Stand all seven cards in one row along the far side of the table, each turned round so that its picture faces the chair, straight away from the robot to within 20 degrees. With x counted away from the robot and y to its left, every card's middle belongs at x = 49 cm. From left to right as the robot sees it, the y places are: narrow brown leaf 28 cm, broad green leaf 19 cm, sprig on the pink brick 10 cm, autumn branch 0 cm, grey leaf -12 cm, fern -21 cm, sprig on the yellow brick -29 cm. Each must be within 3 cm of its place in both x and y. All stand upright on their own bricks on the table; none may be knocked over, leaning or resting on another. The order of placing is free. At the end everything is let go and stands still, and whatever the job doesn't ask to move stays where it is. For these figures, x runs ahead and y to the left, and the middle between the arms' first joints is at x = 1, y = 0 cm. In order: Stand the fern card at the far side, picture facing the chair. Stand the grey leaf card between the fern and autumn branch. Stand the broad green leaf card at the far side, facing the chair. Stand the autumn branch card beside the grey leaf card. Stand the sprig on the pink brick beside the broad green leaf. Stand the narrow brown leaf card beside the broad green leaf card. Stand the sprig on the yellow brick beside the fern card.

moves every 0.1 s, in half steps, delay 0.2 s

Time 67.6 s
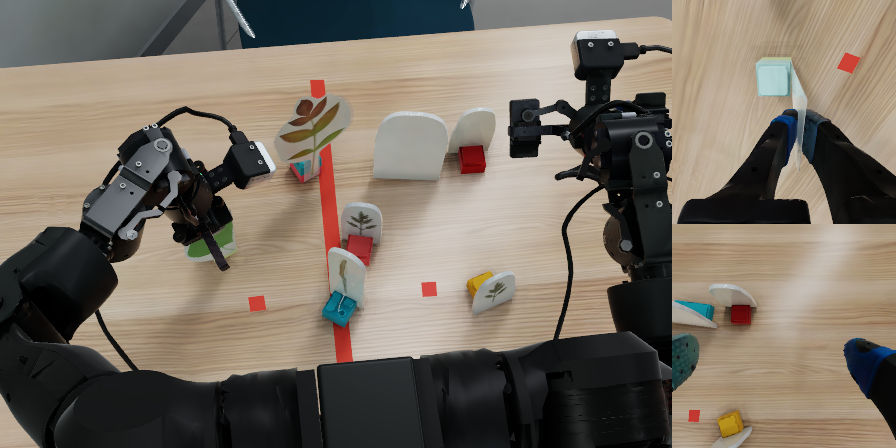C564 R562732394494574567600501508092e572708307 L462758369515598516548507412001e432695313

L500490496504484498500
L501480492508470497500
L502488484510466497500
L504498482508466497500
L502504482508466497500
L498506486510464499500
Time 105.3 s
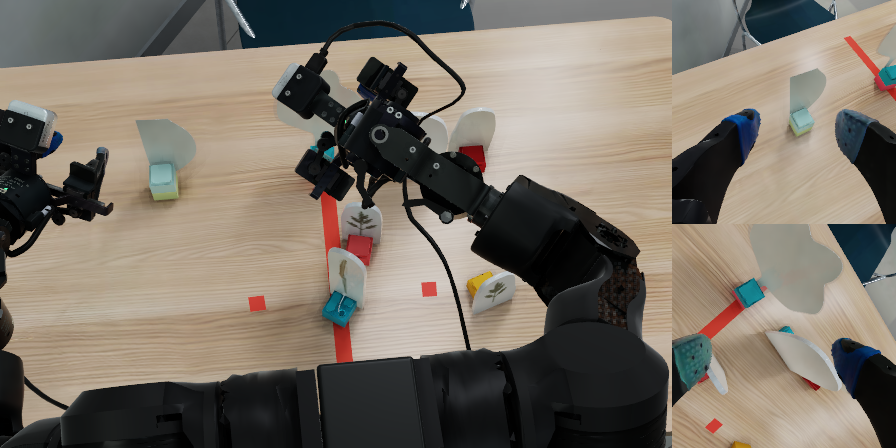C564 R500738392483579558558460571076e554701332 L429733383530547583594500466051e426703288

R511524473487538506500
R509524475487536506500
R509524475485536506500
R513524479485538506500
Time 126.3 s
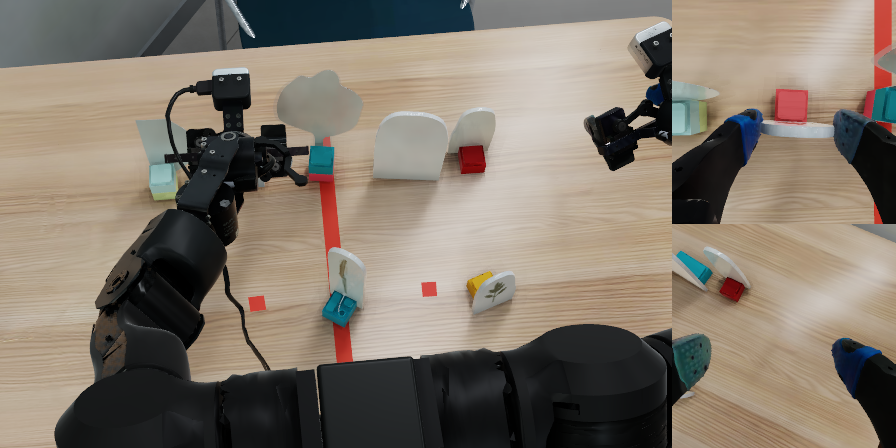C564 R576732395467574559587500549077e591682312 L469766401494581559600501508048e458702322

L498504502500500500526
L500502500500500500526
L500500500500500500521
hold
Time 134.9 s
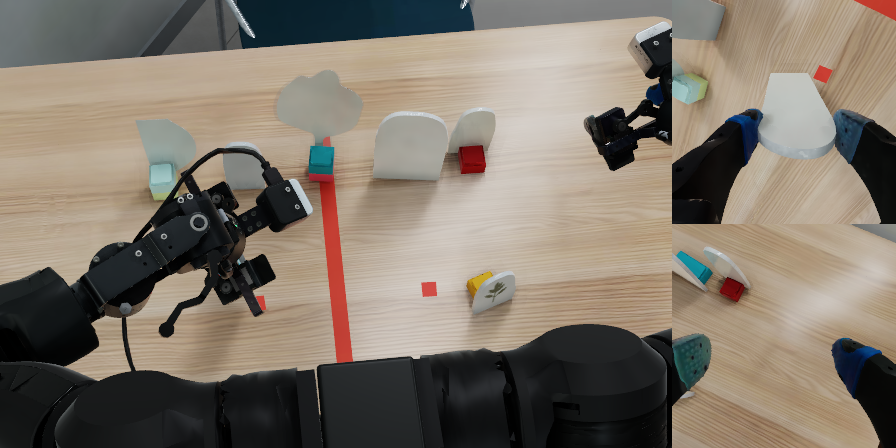C564 R576732395467574559587500549077e591682312 L470749358512592537544528415047e424692304

L434508492514532502490
L431510492512534501490
L422512493510534501490
L423512491506532501490
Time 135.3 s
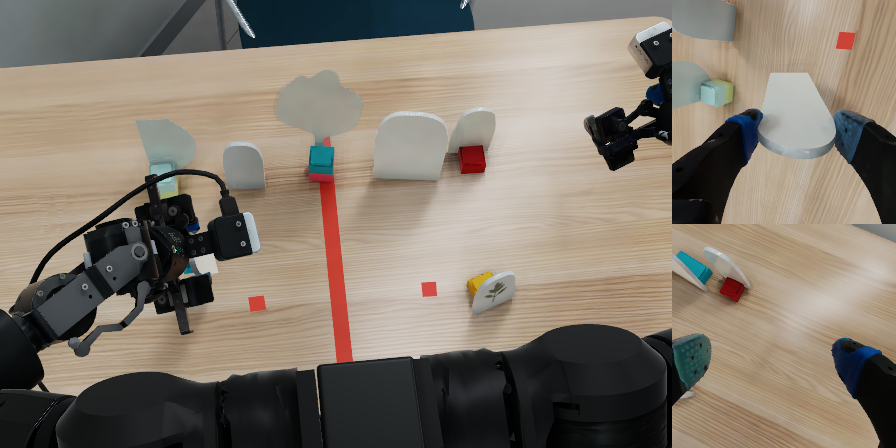C564 R576732395467574559587500549077e591682312 L458749358522587544521540411047e417687294

L420510492504532500490
L418506498502534500490
L444504499500518502490
L444502499496516503490
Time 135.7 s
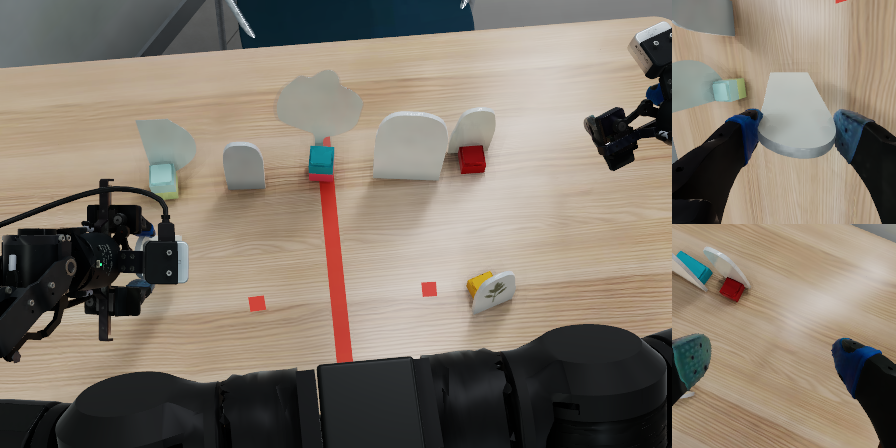C564 R576732395467574559587500549077e591682312 L444751357535584541497545411047e414681289

L442500497494532499490
L424500499489532507490
L428500499485528510490
L448500498480526512490e515512542
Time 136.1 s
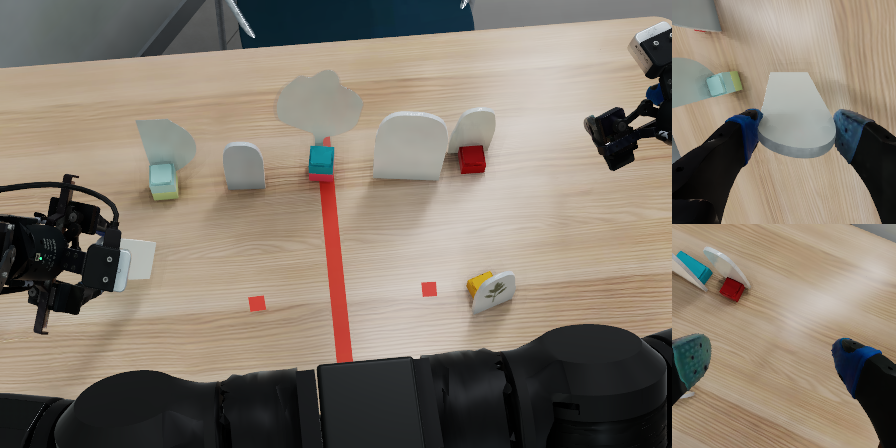C564 R576732395467574559587500549077e591682312 L433750356541586531478542412047e414680292

L452500494480524516490e517512542
L466500494478520517490
L471504492477518521490
L477514489477518523490
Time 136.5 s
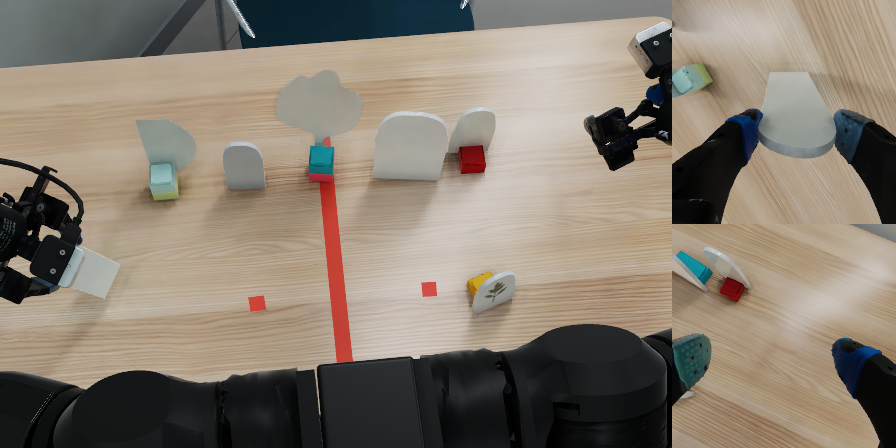C564 R576732395467574559587500549077e591682312 L423751355536593510457526413047e417681300

L479520487479516522490
L487514490484510514490e516516518
L491514493491506509490e511518509
L501518494496500503490
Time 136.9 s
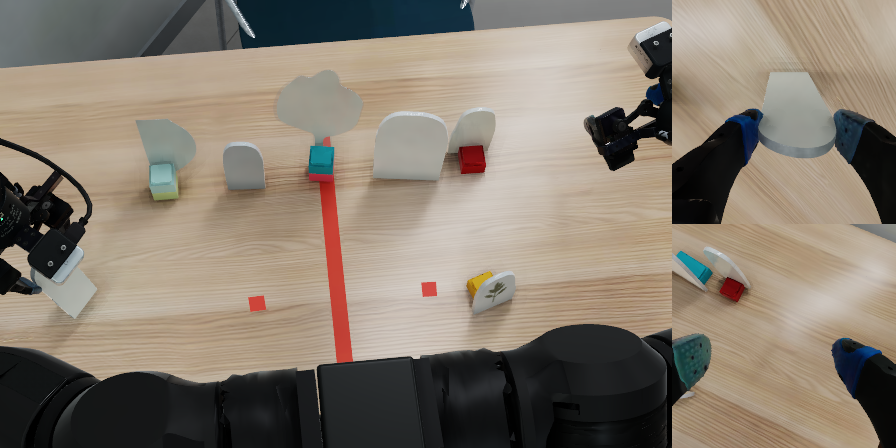C564 R576732395467574559587500549077e591682312 L418753353522597493444506417047e420681308

L499520490493502505490
L495520491493502505490
L495520491
L493520491
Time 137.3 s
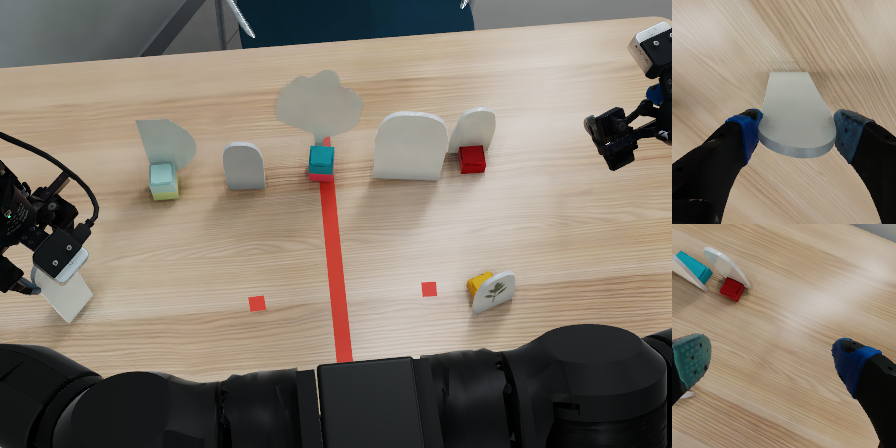C564 R576732395467574559587500549077e591682312 L418755353519598490443503418047e422683309

L495514491498502502531
L497508492498502502531
L497506494498502502525
L499506494498502502507
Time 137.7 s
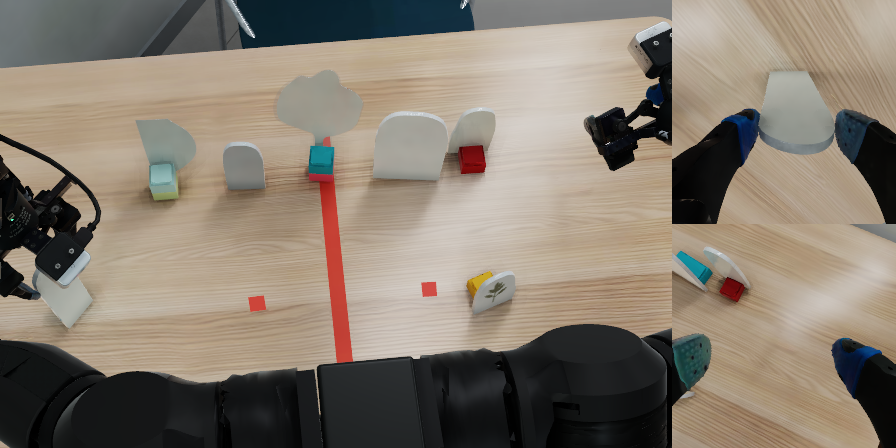C564 R576732395467574559587500549077e591682312 L418757353518598489443501418060e423684310

L497504494
L497506492
L499504494
L498502496
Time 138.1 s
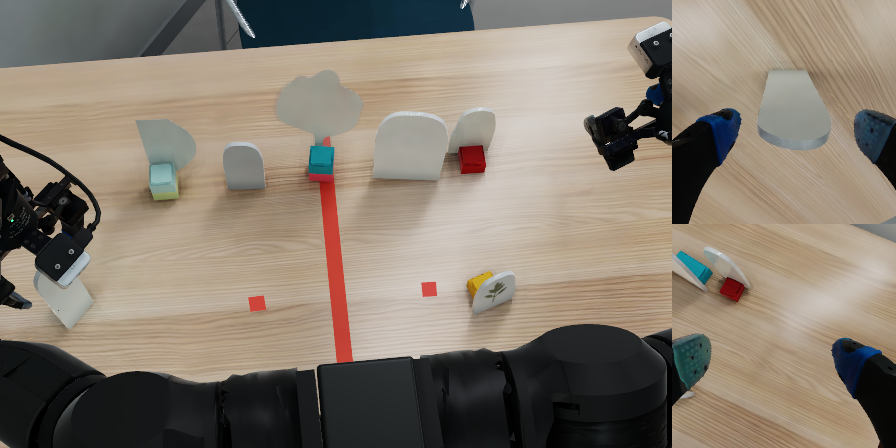C564 R576732395467574559587500549077e591682312 L418757353518598488443501418076e423684310

hold
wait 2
L496466503
L491430505
L493424511507492491500
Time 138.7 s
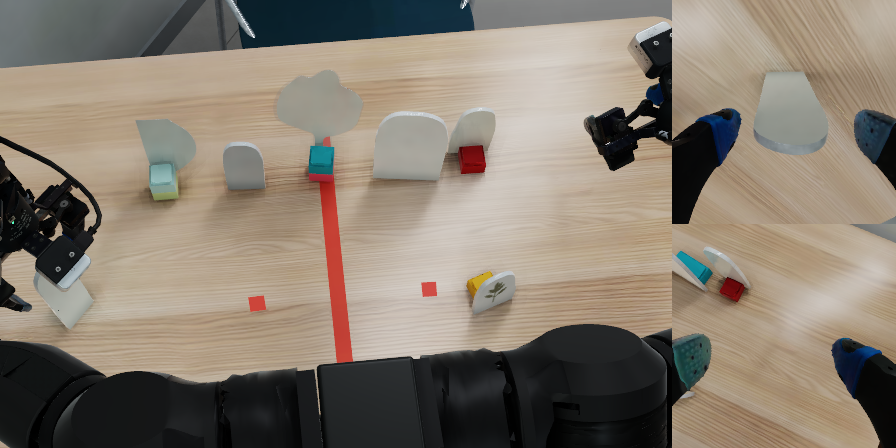C564 R576732395467574559587500549077e591682312 L418757352517598487442499419076e423684310

L501438510510486483500
L508470503511480477500
L515490506516476472500
L518508498516474472500
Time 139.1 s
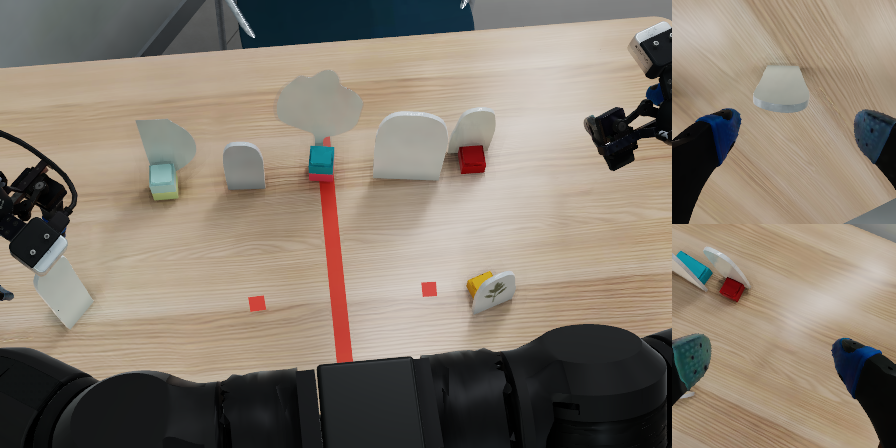C564 R576732395467574559587500549077e591682312 L416745352524597491447506416076e419679306

L515512496515474476500
L519512496515474476500
L520512498517472478500
L520512498516470482500
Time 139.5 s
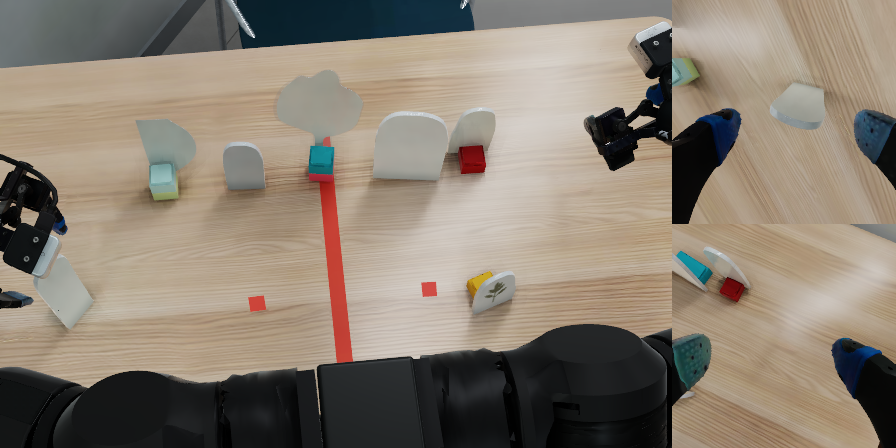C564 R576732395467574559587500549077e591682312 L420746352542590508466524409076e416681299

L525512497516470482500
L526510499516468486500
L526510499515468490500
L530506502513468492500
